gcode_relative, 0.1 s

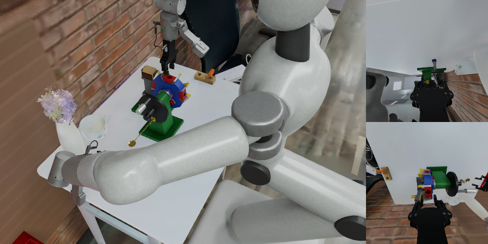R 413 -88 261, 4 0 -100, -2 100 0, 34. L 445 238 83, -3 -74 -68, 100 -6 1, 39. Camera -76 710 983, 32 -60 -73, -88 -47 0

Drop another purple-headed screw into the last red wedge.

T1 G91 G1 X0.0 Y0.0 Z0.0 A0.0 B0.0 C0.0 S33.7
T2 G91 G1 X1.8 Y-1.2 Z-1.4 A0.2 B-0.1 C0.2 S38.6
